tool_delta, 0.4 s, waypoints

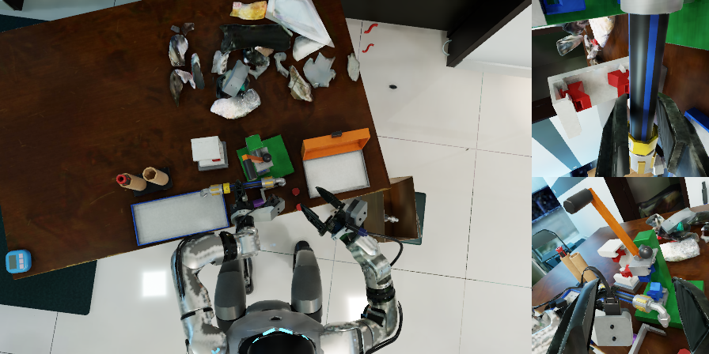R 108 967 49, -72 -3 69, 62 43 66, 56. L -72 1106 91, -17 45 88, 7 89 -44, 17. Camera 1189, 0 99 10, 100 0 0

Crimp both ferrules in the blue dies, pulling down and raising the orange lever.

R518496522494509505501 L497494502503499500483
